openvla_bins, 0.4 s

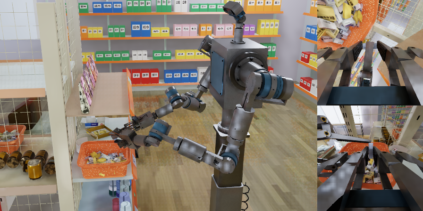R -220 150 1728, -89 44 -6, -22 -31 93, 12. L -220 157 1713, -56 2 83, -51 -80 -32, 41. Base. Camera 886, 0 -94 -34

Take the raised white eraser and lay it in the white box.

128 128 128 131 127 128 16 128 130 128 127 128 128 157 128 128 128
